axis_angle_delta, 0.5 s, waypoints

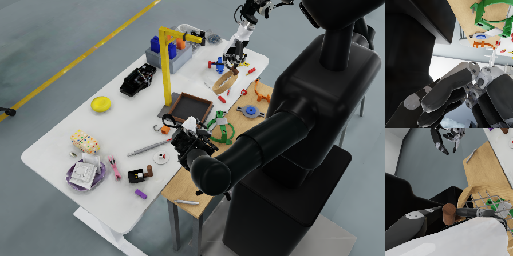R 339 -53 321, -45 77 -46, 68 -4 -73, 17, tips -15 125 191, -16 170 200, -26 128 150, -48 134 143, -69 139 137. L 266 185 233, -35 -85 -39, 93 -30 -19, 21, tips 57 135 191, 60 178 201, 60 135 146, 80 139 136, 101 145 128. Camera -145 775 1143, 40 -48 -78, -77 -64 0

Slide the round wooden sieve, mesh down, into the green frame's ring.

right position: -1.9 -4.8 -1.8; rotation: 0.43 -0.76 0.48 8.7; gripper: 0.0; index: 0.0 0.0 0.0
left position: 0.0 0.1 0.0; rotation: 0.96 0.18 -0.24 0.1; gripper: 2.6
